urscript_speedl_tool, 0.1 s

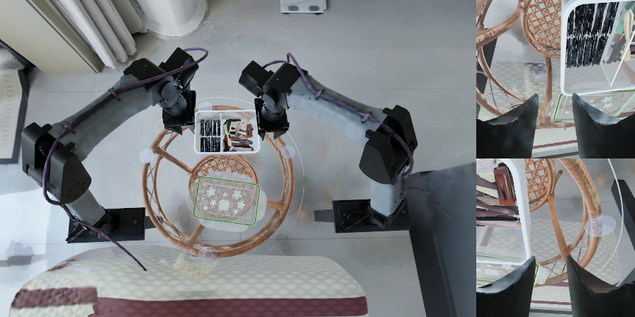R 90 787 237, -4 100 -3, 100 4 8, 32. L -148 763 248, 14 99 1, 99 -14 2, 36. Camera 873, 0 98 21, 100 0 0

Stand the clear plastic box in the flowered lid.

speedl(in_tool([0.000, 0.000, 0.000, 0.00, 0.00, 0.00]), a=5) # right
rq_move(158) # right
speedl(in_tool([0.002, -0.002, -0.004, 0.00, 0.00, 0.00]), a=5) # left
rq_move(155) # left
